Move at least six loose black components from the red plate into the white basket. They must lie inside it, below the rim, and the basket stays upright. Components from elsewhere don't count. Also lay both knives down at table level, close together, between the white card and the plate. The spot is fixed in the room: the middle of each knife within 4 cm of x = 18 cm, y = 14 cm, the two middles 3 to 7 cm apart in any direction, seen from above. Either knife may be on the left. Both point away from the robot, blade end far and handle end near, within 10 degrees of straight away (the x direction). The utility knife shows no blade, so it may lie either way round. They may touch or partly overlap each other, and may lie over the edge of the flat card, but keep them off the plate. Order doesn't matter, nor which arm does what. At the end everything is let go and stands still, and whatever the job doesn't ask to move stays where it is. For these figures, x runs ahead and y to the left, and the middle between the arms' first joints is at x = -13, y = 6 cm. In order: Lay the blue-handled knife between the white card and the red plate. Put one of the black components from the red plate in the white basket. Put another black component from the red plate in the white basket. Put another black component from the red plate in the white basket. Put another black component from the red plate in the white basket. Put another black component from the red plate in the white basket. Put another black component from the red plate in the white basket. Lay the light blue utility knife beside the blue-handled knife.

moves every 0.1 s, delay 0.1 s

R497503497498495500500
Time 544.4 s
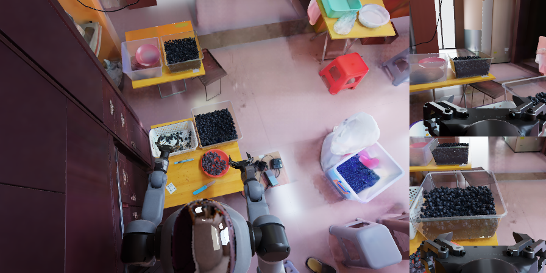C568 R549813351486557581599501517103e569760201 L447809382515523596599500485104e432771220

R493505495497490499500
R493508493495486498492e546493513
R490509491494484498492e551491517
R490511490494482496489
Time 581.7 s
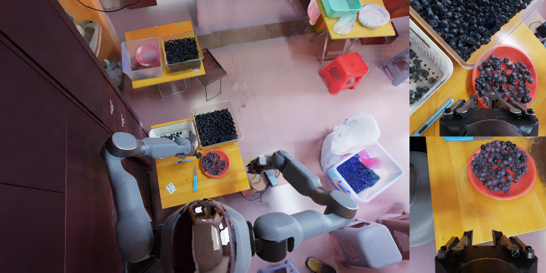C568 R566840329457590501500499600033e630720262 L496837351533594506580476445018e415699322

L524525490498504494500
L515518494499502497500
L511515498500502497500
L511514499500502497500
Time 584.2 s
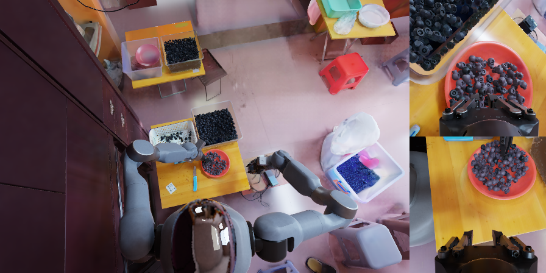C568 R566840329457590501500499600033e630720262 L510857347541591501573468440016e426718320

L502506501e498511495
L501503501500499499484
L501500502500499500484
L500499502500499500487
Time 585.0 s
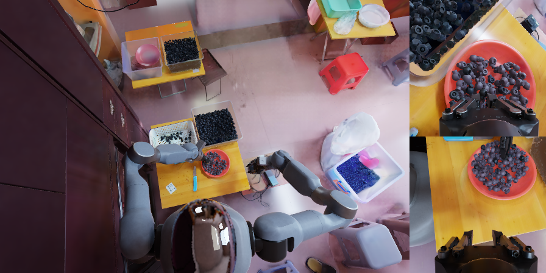C568 R566840329457590501500499600033e630720262 L510857347541591501573467440014e425719320

L497487501
L496482501
L497487500
L501495500
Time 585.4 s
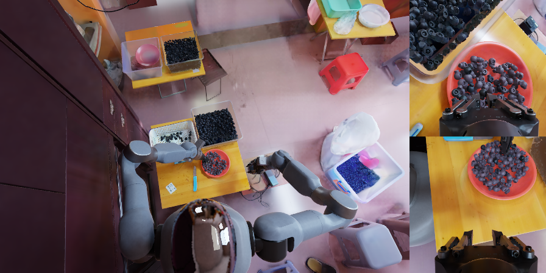C568 R566840329457590501500499600033e630720262 L509853348541591501573468440014e423717320

L501499498
hold
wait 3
L494487500500498501490
L487475501500497503490
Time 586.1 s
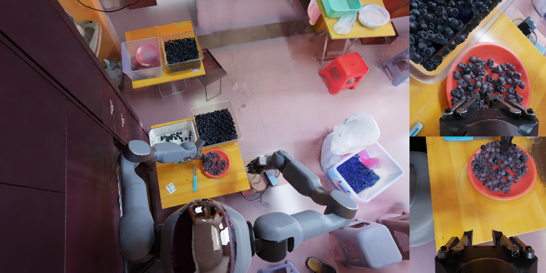C568 R566840329457590501500499600033e630720262 L508851347541591501574468441014e420714320

L476462505500493507490
L469457507500490511490
L463459512500490512490
L462464517499491511490
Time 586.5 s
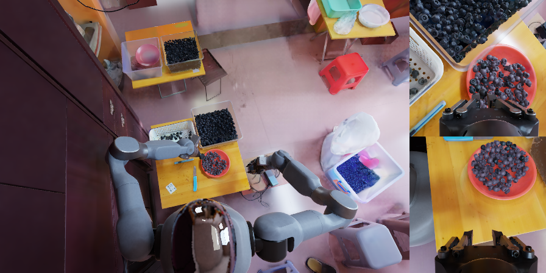C568 R566840329457590501500499600033e630720262 L492835352524597506586481453014e413702320

L465476522500492509490
L471485525501494506490
L473491522500495506490
L479494518501496504490e506484504
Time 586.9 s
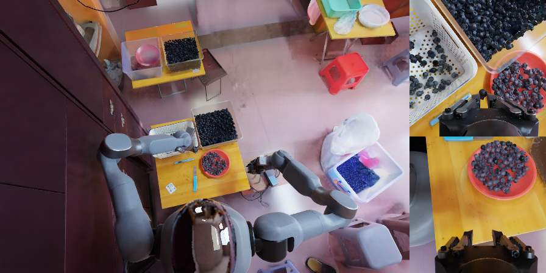C568 R566840329457590501500499600033e630720262 L482829359515599507591489461014e410696320

L481498520501497503490e509485506
L476501523501497505490
L471501531502495505490
L481501521501497503490
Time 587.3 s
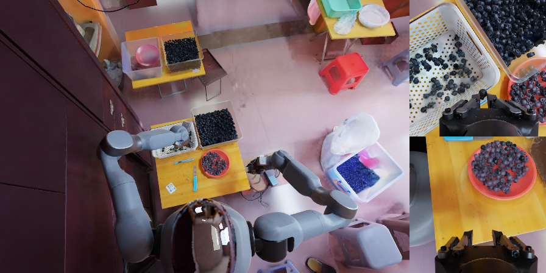C568 R566840329457590501500499600033e630720262 L473829368510599509593494465014e413692322

L483508519501496503490e513498506
L481515521501496505490e519503508
L475517527501495506490
L482512519501496504490
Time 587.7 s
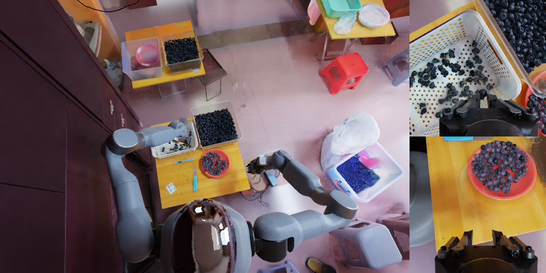C568 R566840329457590501500499600033e630720262 L466833376504599510595499470014e417694323

L488520512501497503490
L491529510501496504490
L490535509500495505490e523526504
L491524507500497504490e518518503
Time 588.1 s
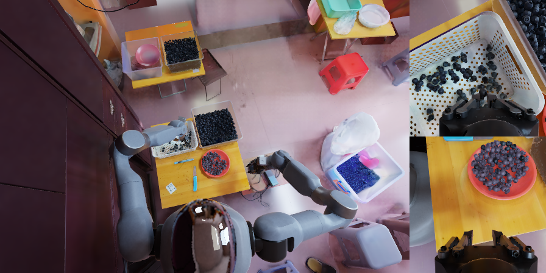C568 R566840329457590501500499600033e630720262 L462843380498599511597504475014e423700324

L494519507501498503490
L496519504501498502490
L499520500500498502490
L498515501
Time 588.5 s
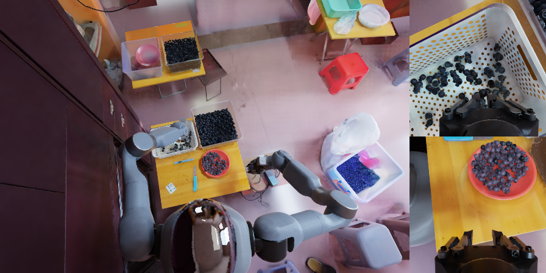C568 R566840329457590501500499600033e630720262 L461850381495599511597508478014e428707324

L498511502500499502490
L497510501
L499509501500499501490
L498509501
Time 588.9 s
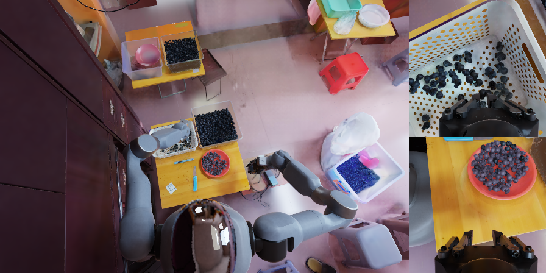C568 R566840329457590501500499600033e630720262 L461854382493599511597509479014e431711324

L499508501500499501490
L499509500
L499506500
L499503500500500501514
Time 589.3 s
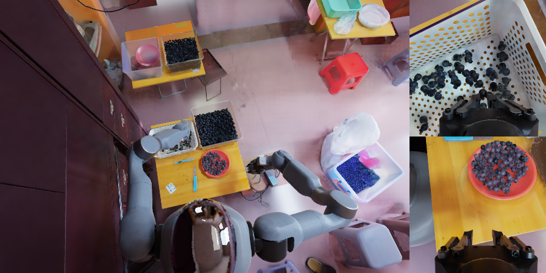C568 R566840329457590501500499600033e630720262 L461857382492599511598510480014e433714323

L500500500500500501507
L500501499500500500505
hold
hold
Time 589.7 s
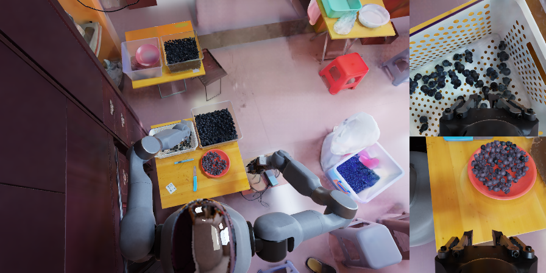C568 R566840329457590501500499600033e630720262 L461857382492599511597510480021e433714323

hold
hold
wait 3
L501485499500500499500
L502470498499499498500
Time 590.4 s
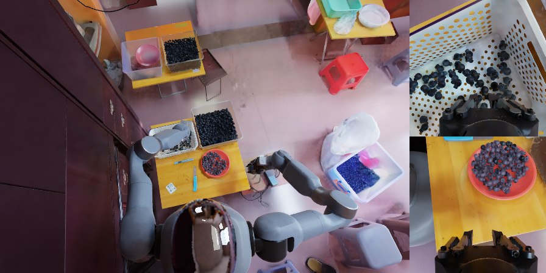C568 R566840329457590501500499600033e630720262 L460854381492599510598510480021e430709324

L507452497498499496500
L513444492497500495500
L521447479497500495500
L529454470497500495500e473471495
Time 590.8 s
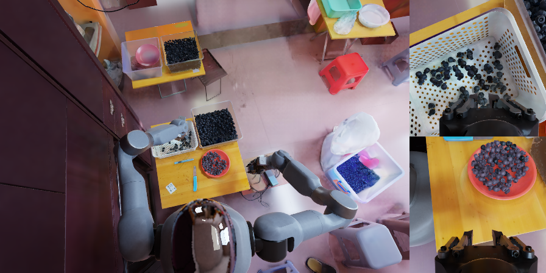C568 R566840329457590501500499600033e630720262 L463836378497600508598505482021e423699324

L532473465497501495500e480487494
L531486469497501495500
L528493470497500496500
L519494483499500497500
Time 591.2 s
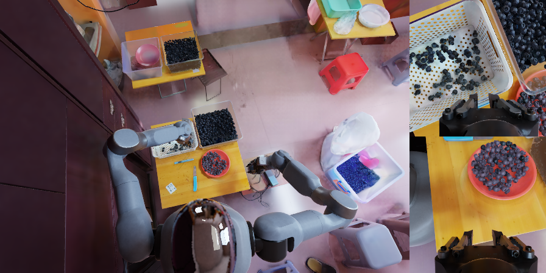C568 R566840329457590501500499600033e630720262 L475829365503600503598498482021e417694323

L518502484499500497500
L521509482498499496500e497517497
L527514476497499495500e498524497
L519511483498500497500
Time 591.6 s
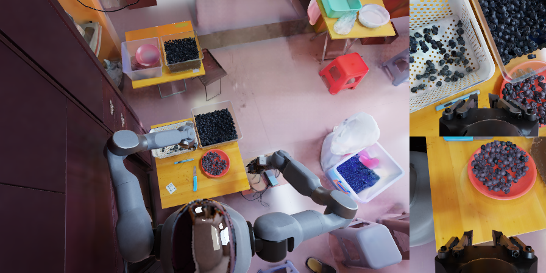C568 R566840329457590501500499600033e630720262 L484832357508600501598492483021e417698323

L516515487499500497500
L519521489499499496500
L520526485498499496500
L514518491e502524495
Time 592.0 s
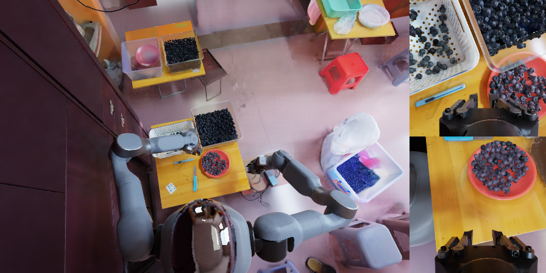C568 R566840329457590501500499600033e630720262 L490840352513599499598487483021e418705322

L510515496499499498500e500523494
L509516497
L506516498499499499500
L507512498
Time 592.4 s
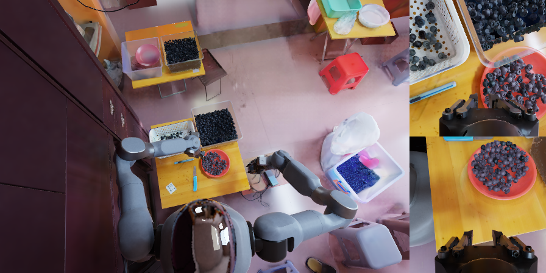C568 R566840329457590501500499600033e630720262 L494846349515599498598485484021e420712321

L504510500500500499500
L504508499e500510497
L502507499e499510496
L503506499499499499500
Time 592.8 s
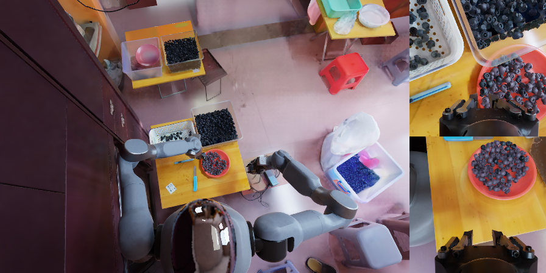C568 R566840329457590501500499600033e630720262 L495850348516599497597484484021e422716320

L502506500
L503506501
L503504501
L501502501
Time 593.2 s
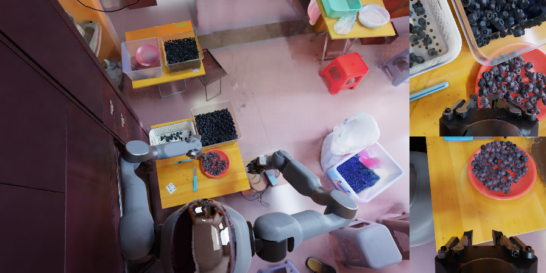C568 R566840329457590501500499600033e630720262 L496852348516599497597483485021e422718319

hold
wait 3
L501506501
L502512500
L502514499
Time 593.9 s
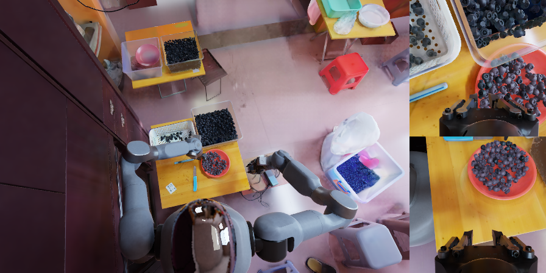C568 R566840329457590501500499600033e630720262 L497854348517599497597483485021e423719319

L500512500
L500508501
L500506500
L501503499500500499480
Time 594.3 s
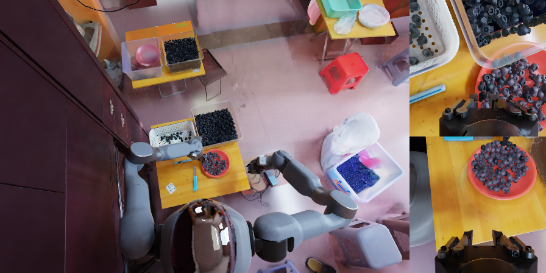C568 R566840329457590501500499600033e630720262 L497858348517599497597483485021e425722319

L500502499500500500480
L499501500500500500487
L500500500500500500487
L499500500500500500487
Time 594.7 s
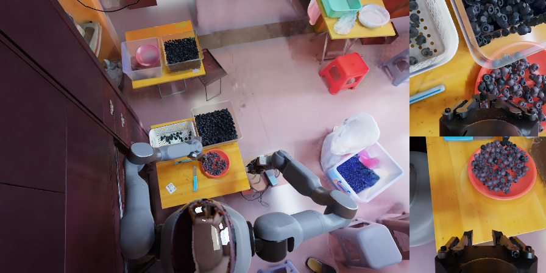C568 R566840329457590501500499600033e630720262 L497858348517598497597483485014e425722319

L499497500
L498494500
L498486500
L497481501
L500486502
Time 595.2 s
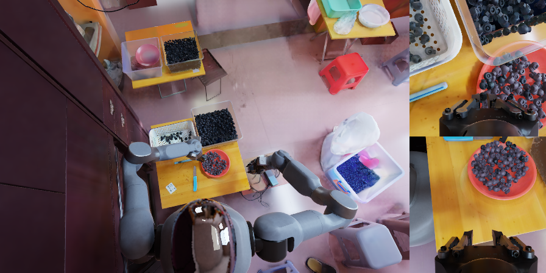C568 R566840329457590501500499600033e630720262 L496854348517599497597483485014e423720319

L502494501
L502499499
hold
hold
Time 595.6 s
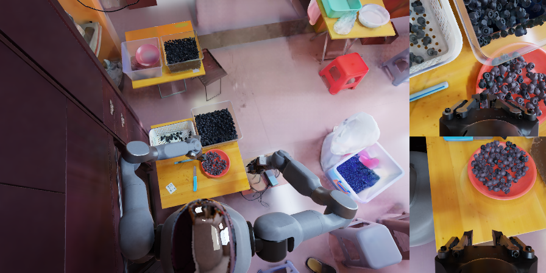C568 R566840329457590501500499600033e630720262 L496852348516599497597483485014e421716319

L496485502501500501490
L492472503501500502490
L484458512503499505490
L478452516505498507490
L472455525505498508490e480476498
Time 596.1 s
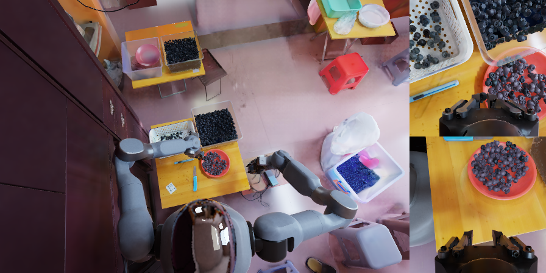C568 R566840329457590501500499600033e630720262 L489839352509600501599491487014e416710320

L468462529504498507490e482482496
L471478530503498505490
L474489530502499503490
L475496529502499503490
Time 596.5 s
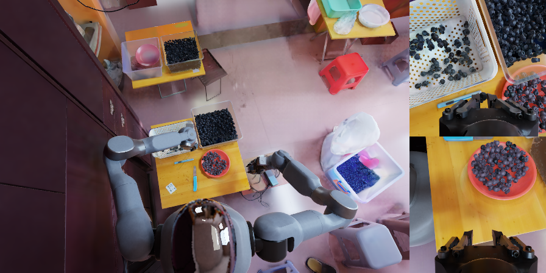C568 R566840329457590501500499600033e630720262 L478829363502600505599499488014e411704319

L481497522502498502490
L483505520
L481514523500499501490
L475519527501498503490
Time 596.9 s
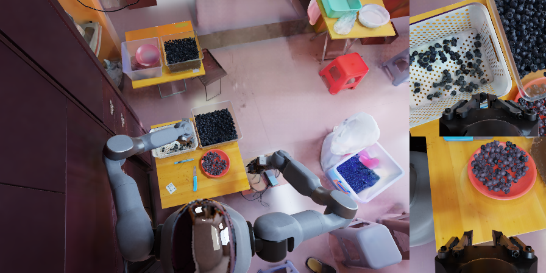C568 R566840329457590501500499600033e630720262 L469832373499600507599501490014e413704320

L484512517501498502490
L489519511500498502490
L493529509
L491535508500499502490
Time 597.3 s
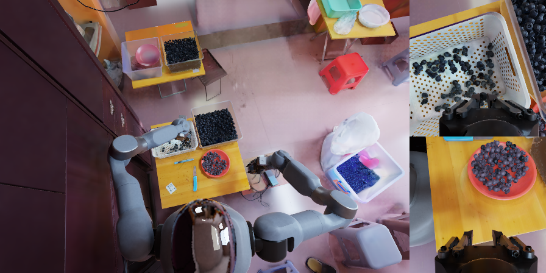C568 R566840329457590501500499600033e630720262 L467839378498600507600503491014e416708320

L490525507
L494520504501498501490e514507503
L496519503e514506503
L497518502
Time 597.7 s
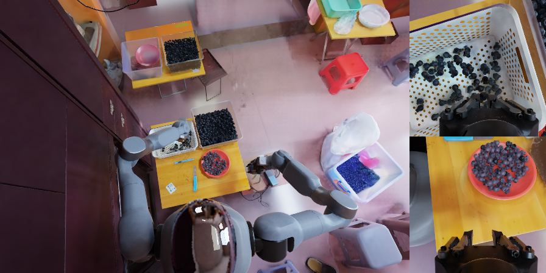C568 R566840329457590501500499600033e630720262 L465848379496600508600504493014e422714321

L497514503500499502490
L497512500
L498510500
L497509501
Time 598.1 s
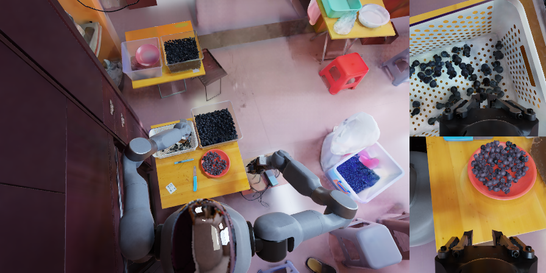C568 R566840329457590501500499600033e630720262 L464853380495600508600506494014e426717321

L499508501
L499508501
L498508500
L498505500
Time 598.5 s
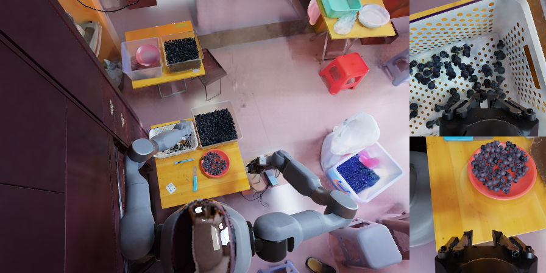C568 R566840329457590501500499600033e630720262 L464856380495600508600506494014e427719320

L499502500501500501514
L500501500501500500507
hold
Le503497502
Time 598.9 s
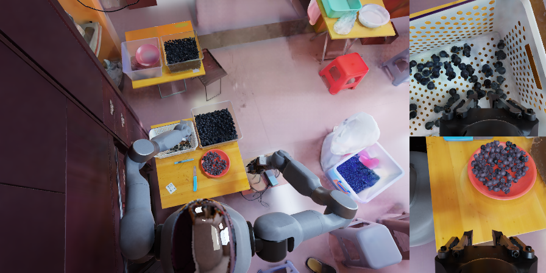C568 R566840329457590501500499600033e630720262 L464856380495599509600506494021e428719320

Le504497502
L500499502
L501499502
hold
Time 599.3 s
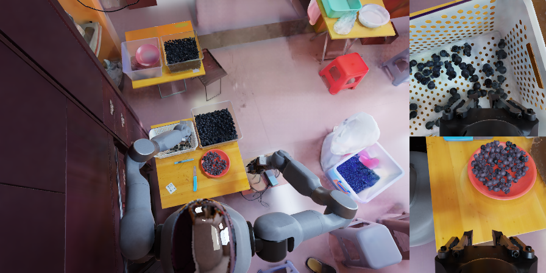C568 R566840329457590501500499600033e630720262 L464857380494599509600506494021e428719321

hold
hold
hold
hold
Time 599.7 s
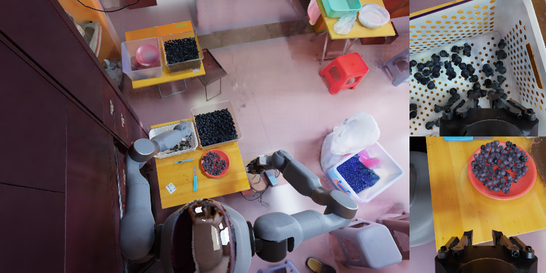C568 R566840329457590501500499600033e630720262 L464857380495599509600506494021e427717321

L500486500501505501500
L500473499501510501500
L503459497502515501500
L507454491503519501500
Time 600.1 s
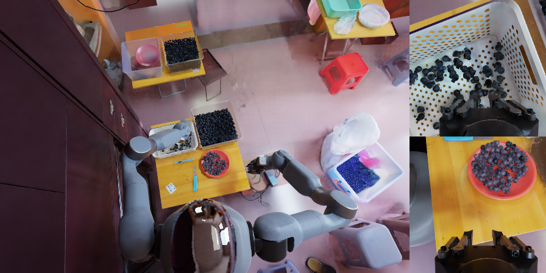C568 R566840329457590501500499600033e630720262 L463847381494599512598508482021e423710322

L514455483503521500500
L518459477503521500500
L521472471502519500500
L524482468502517500500e499473502
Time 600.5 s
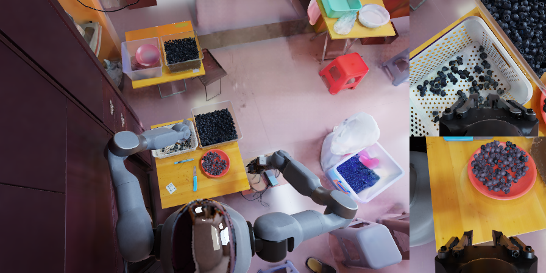C568 R566840329457590501500499600033e630720262 L469830373498598519588511454021e416695323

L520490471501513500500e505477504
L521496472502515500500
L523501473503518500500
L517504476500512500500
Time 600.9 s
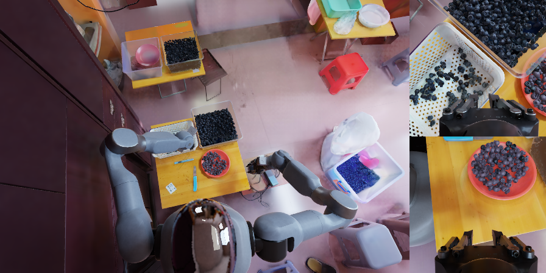C568 R566840329457590501500499600033e630720262 L478829363502597522577513437021e418689324

L517508480501512499500
L519513483503517499500e514502505
L524522475501520499500e518508506
L522525478502520500500
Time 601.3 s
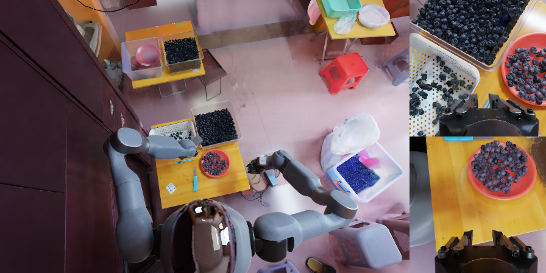C568 R566840329457590501500499600033e630720262 L485833358508597525562514423021e422691325

L518527483502518499500
L516527485501516499500
L510521491501511500500
L508517494501508500500e499520497
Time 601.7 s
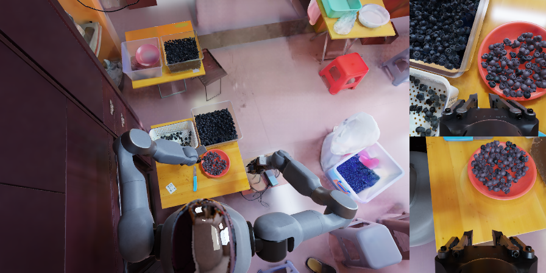C568 R566840329457590501500499600033e630720262 L492843352516596525542517411021e427697326

L506515497501506500500e495521496
L505515496500504499500
L505511498500504499500
L503509499500503500500
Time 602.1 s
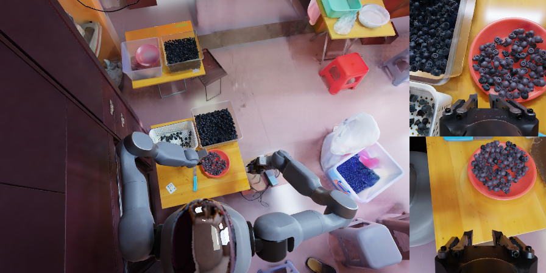C568 R566840329457590501500499600033e630720262 L494847351518595524536517408021e427702325

L502508499500502500500e497512497
L503508498500503500500e495513496
L503509497
L504508498500502500500
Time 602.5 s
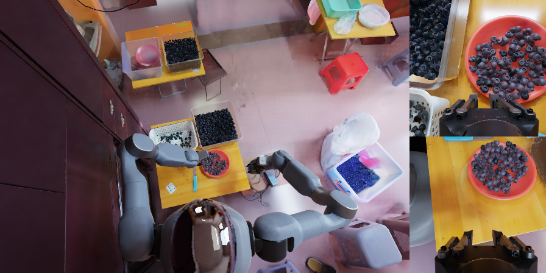C568 R566840329457590501500499600033e630720262 L495850351519595524533517407021e427705325

L503505498
L500502499
Le495504498
Le495504498
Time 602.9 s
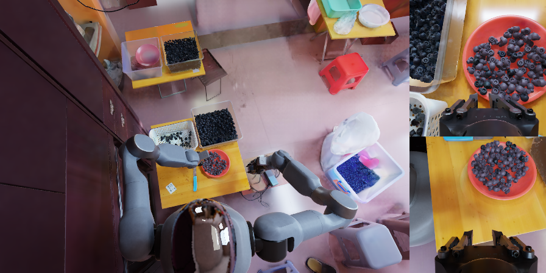C568 R566840329457590501500499600033e630720262 L496851351519595524531517407021e428707324

L500501498
L500501498
hold
hold
hold
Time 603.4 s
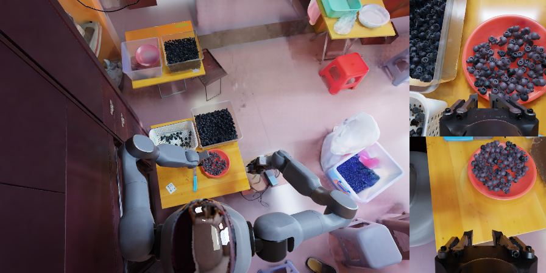C568 R566840329457590501500499600033e630720262 L496852351519595524532517407021e427708324

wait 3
L501506502
L502512504
L503513504
L501512504
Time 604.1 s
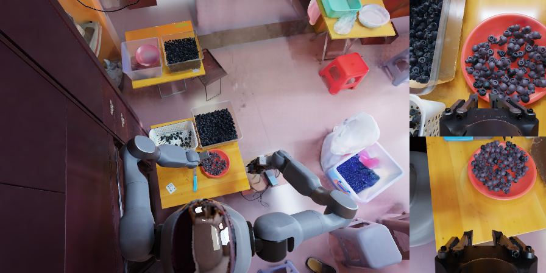C568 R566840329457590501500499600033e630720262 L497855351519595524532517407021e428711323

L501509504e497513496
L500507503e495512495
L500503502500499499479
L500501501500500500479
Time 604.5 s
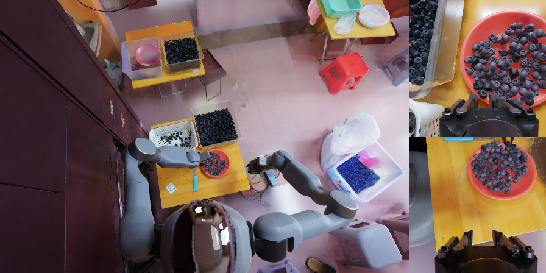C568 R566840329457590501500499600033e630720262 L497858352519595524532517407013e428714322

L500500501500500500488
L500500501500500500488
L500500501500500500488
L499497501
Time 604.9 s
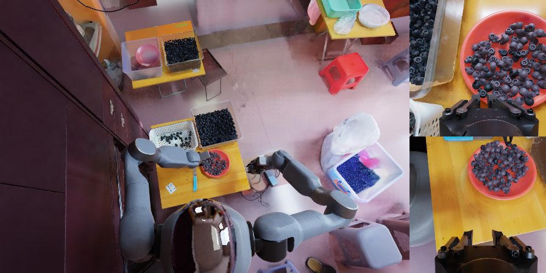C568 R566840329457590501500499600033e630720262 L497858352519595524532517407014e427713322

L499493501
L497486500
L497482499
L499488499
L501495499
